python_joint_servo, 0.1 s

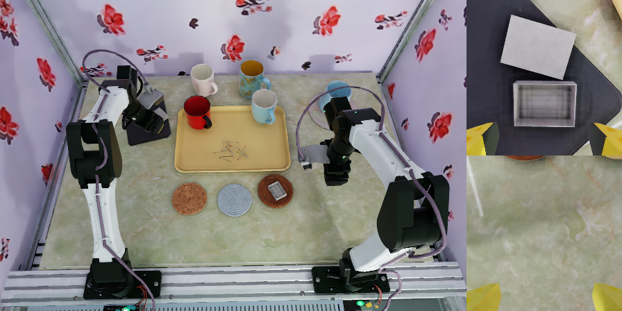R joints 8 90 70 -68 1 -81, 281 -268 121, 4 -1 -100, 100 -2 4, 65. L joints 1 133 111 -53 9 32, 511 286 41, 25 -15 -96, -53 -85 0, 67. Camera -158 16 955, 51 -1 -86, -2 -100 0
right.servo_j([0.138, 1.573, 1.230, -1.180, 0.013, -1.420])
right.gripper.move(0.065)
left.servo_j([0.018, 2.329, 1.936, -0.919, 0.159, 0.552])
left.gripper.move(0.067)

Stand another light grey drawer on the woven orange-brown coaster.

left.servo_j([0.005, 2.384, 1.990, -0.921, 0.156, 0.543])
